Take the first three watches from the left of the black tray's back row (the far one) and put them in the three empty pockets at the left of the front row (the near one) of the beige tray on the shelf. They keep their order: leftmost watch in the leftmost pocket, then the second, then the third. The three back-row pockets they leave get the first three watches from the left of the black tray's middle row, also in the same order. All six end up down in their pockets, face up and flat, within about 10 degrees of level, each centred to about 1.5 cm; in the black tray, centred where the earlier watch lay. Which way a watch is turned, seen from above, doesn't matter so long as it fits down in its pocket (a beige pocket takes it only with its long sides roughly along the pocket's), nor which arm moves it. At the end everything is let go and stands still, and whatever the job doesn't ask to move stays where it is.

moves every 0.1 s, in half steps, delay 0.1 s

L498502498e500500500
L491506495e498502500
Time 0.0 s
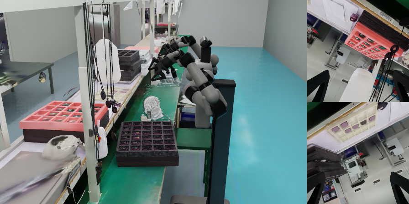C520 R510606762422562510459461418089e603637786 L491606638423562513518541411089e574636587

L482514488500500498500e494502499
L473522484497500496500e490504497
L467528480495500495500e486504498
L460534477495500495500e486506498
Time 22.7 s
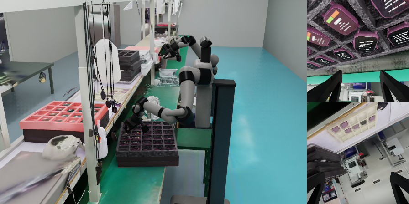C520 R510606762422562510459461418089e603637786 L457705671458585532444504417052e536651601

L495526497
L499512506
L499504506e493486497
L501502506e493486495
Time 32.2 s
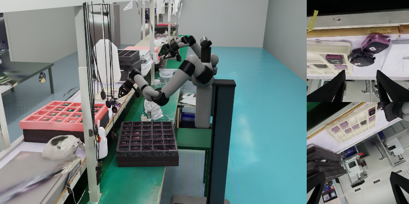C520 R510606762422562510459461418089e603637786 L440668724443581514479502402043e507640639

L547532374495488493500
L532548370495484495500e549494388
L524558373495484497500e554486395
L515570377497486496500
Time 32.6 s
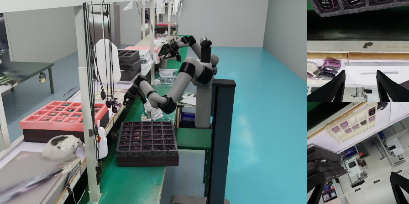C520 R510606762422562510459461418089e603637786 L449674700445583507488501401043e516642618

L510578383499486496500
L498584387498486498500
L497588395497486496500
L493588398499486496500
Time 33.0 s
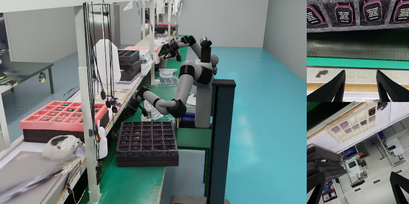C520 R510606762422562510459461418089e603637786 L450690678446584502497501400043e527642603

L491584398500486498500
L493578412498488498500
L499568434497492496500
L497552466
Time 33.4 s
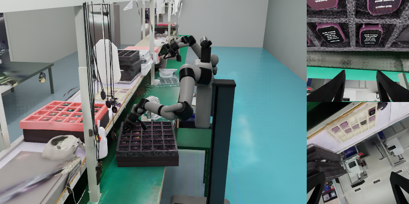C520 R510606762422562510459461418089e603637786 L449706660448585497505500400043e534643598

L496544486
L496528501
L499516506
L499504504
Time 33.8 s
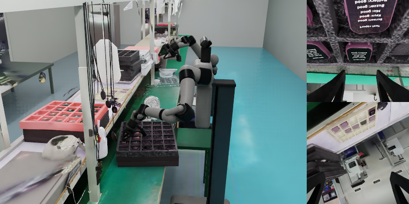C520 R510606762422562510459461418089e603637786 L449713656448585496507499400043e535646598

hold
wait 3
L502514502
L506526501
L510530499
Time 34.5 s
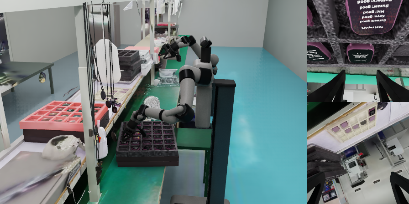C520 R510606762422562510459461418089e603637786 L449715657447585496507500400043e536647599

L506524501
L498516500
L498514502
L500512502
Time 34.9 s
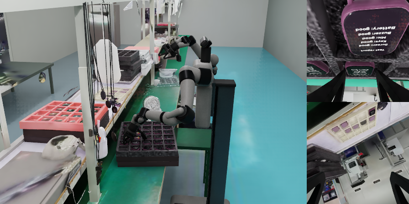C520 R510606762422562510459461418089e603637786 L449719656448585496507500400043e536649600

L500512502
L500506500
hold
hold
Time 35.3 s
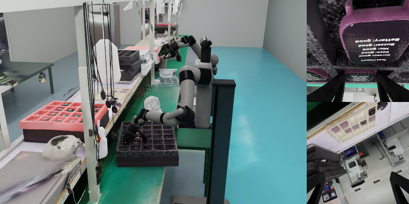C520 R510606762422562510459461418089e603637786 L449721656448585496507500400043e537650600

hold
L500500500500500502485
L500500500500500502485
L502502500500500500491
L502502500500500500492
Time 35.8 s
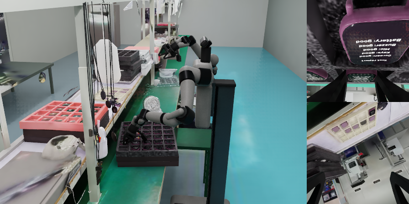C520 R510606762422562510459461418089e603637786 L449721656447585496507500400037e537650600

L502502500500500500492
L500492500
L498482500
L496472501
L494464499
L491442507
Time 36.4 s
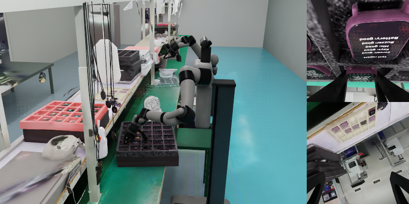C520 R510606762422562510459461418089e603637786 L451719657448585497507500400037e537649599

L490424514500502502490
L493410549501506506490
L494406574501508508490
L502404601505512507490
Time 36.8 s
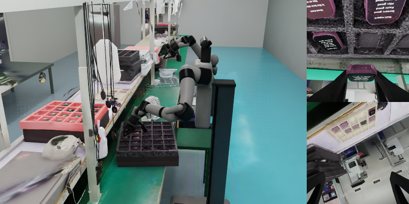C520 R510606762422562510459461418089e603637786 L450706663447585497505500400037e534645599

L503404605505512507490
L501402605503512508490
L501402607503512508490
L496404612505512509490
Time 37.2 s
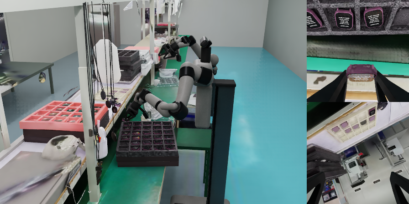C520 R510606762422562510459461418089e603637786 L452689683444583503498503400037e527645605

L490410615505512509490
L481424620505512507490
L473432625505512507490
L466444628505514509490
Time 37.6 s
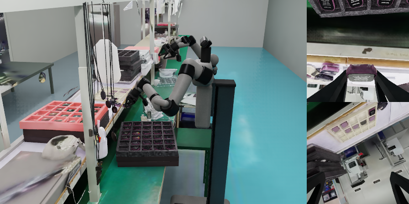C520 R510606762422562510459461418089e603637786 L450674705441580511490506401037e517645619

L460452629505514509490
L450466628505512507490e455466607
L446474631505512507490e462460615
L447476625503512510490
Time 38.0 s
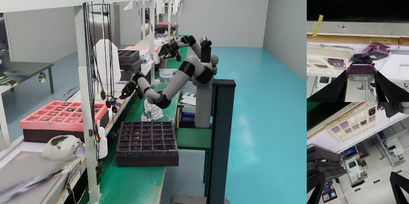C520 R510606762422562510459461418089e603637786 L441669730440578517482508402037e508641640

L455476622505512507490
L468484598505510505490
L477490576503508504490
L481496553
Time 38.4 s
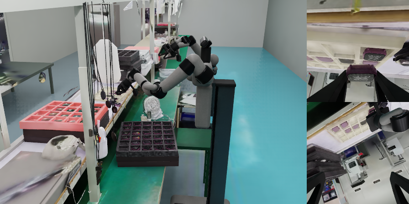C520 R510606762422562510459461418089e603637786 L432669750438575523475509404037e504634660

L484502545
L491496534
L495490521
L493486509
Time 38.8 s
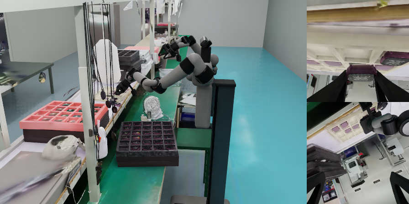C520 R510606762422562510459461418089e603637786 L430672757439575523474508404037e505630669

L495490505
L494490503
L496488503
L496488503
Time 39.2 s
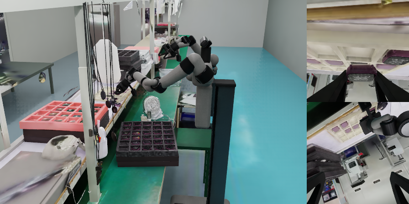C520 R510606762422562510459461418089e603637786 L430672758439575523473508404037e505630670

L496488501
L496492501
L498494502
hold
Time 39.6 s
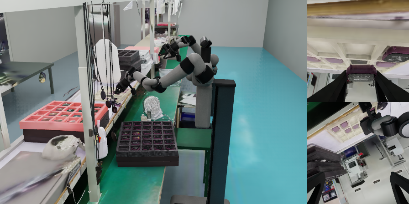C520 R510606762422562510459461418089e603637786 L429671758438575524474509404037e505629670

hold
hold
hold
L501512504
L503522508
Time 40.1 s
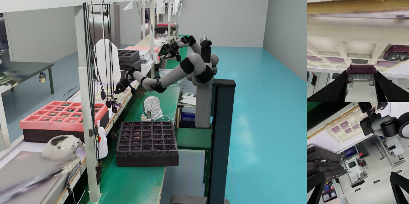C520 R510606762422562510459461418089e603637786 L429670758438575524474509404037e505629670

L505532507
L507536507
L507534503
L507526503
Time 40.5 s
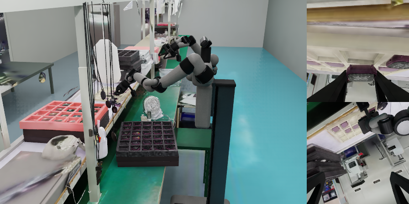C520 R510606762422562510459461418089e603637786 L429674759437574524474509404037e505630671

L505516503500500500514
L504510501500500500506
L504508501
L506508501
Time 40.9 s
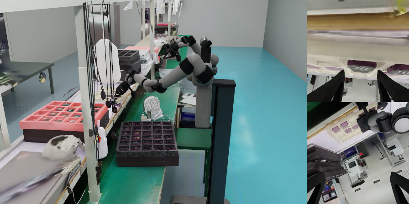C520 R510606762422562510459461418089e603637786 L429676759437574524475509404044e506631672

L506508501
L504510499
L502506500
hold
